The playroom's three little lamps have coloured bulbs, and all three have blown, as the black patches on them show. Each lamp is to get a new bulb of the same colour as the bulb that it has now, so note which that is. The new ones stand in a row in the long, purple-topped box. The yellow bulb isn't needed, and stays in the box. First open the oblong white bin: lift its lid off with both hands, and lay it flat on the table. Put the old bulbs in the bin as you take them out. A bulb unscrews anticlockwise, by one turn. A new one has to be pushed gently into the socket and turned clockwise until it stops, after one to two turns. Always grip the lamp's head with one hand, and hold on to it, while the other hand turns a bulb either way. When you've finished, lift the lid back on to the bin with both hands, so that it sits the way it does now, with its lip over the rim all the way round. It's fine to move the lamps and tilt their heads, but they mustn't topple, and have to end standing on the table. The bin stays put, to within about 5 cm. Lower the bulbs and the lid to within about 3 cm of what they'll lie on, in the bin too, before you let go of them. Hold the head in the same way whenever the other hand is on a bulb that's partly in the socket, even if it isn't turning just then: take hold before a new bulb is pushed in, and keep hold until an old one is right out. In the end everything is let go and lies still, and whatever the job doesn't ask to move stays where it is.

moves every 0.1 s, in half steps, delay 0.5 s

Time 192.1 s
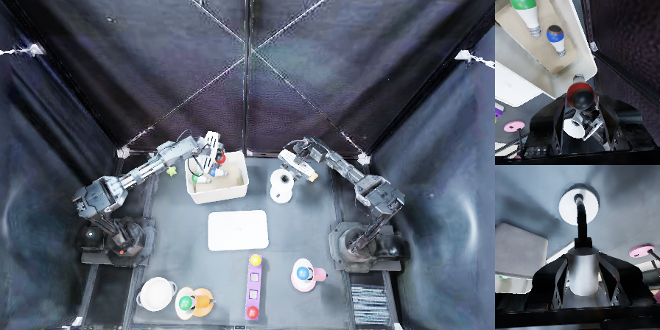C564 R544771364474592470575500433036 L478744376532591526523466591040

L496516511
L503514507
L505512507
L505512507
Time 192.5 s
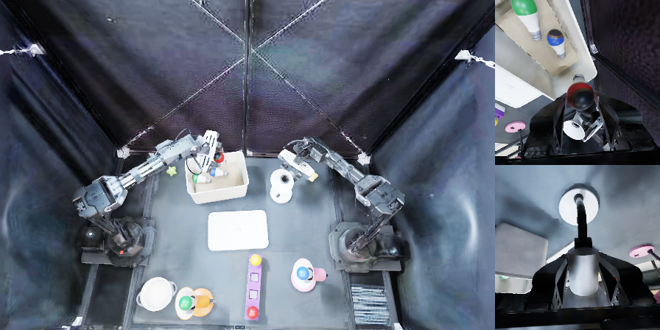C564 R544771364474592470575500433036 L477744377531592525524467591040

L505512505
L505514505
L503512505
L502506502
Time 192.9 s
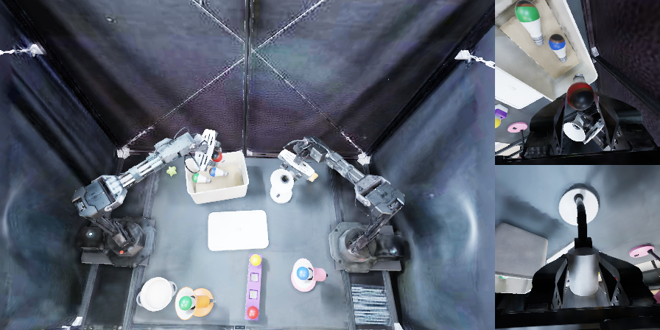C564 R544771364474592470575500433036 L475745378530592523525469592040

hold
hold
hold
hold
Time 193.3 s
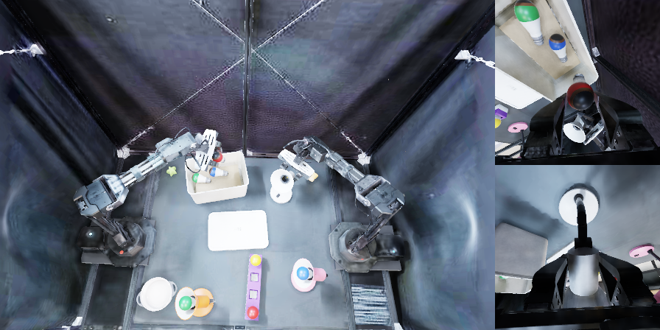C564 R544771364474592470575500433036 L475746378530593522525470592040

L497506493
L496512489
L491528474500504500490
L487536463
L486540455500506500490
L490542449500508500490
